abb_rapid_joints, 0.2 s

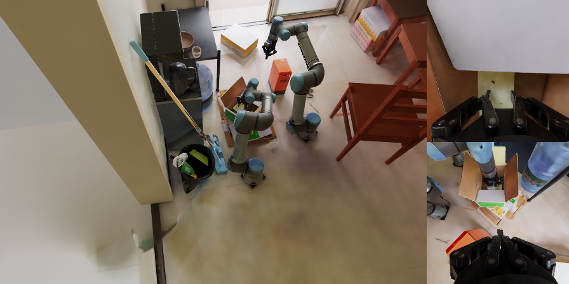R joints 67 -73 60 -66 -78 56, 585 -341 392, -9 27 -96, 98 20 -4, 0. L joints 38 -71 100 -110 -79 -153, 480 -3 115, 6 24 -97, -98 -18 -10, 49. Camera -453 1099 2271, 35 -30 -89, -64 -76 0
T_ROB_R: MoveAbsJ [67.4,-72.6,60.4,-66.5,-77.9,55.8], vmax, fine, tool0;
T_ROB_R: g_MoveTo 0.0;
T_ROB_L: MoveAbsJ [38.3,-70.6,99.6,-110.3,-78.7,-153.2], vmax, fine, tool0;
T_ROB_L: g_MoveTo 49.4;

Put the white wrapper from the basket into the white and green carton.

T_ROB_L: MoveAbsJ [39.2,-70.4,104.1,-121.6,-81.7,-151.4], vmax, fine, tool0;
T_ROB_L: g_MoveTo 10.2;
